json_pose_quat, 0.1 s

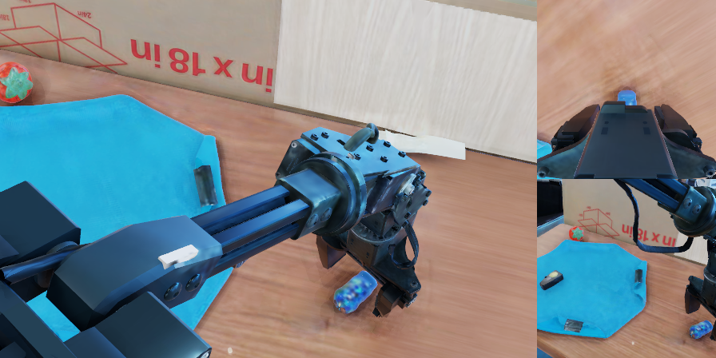R 304 -157 36, 2 -1 -100, -52 -85 0, 50. Camera 30 -152 589, 52 14 -84, 27 -96 0
{"arm": {"position": [0.304, -0.157, 0.036], "rotation": [0.001, 0.962, -0.272, 0.011], "gripper": 0.050}}

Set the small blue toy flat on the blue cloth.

{"arm": {"position": [0.301, -0.156, 0.025], "rotation": [-0.003, 0.962, -0.274, -0.004]}}
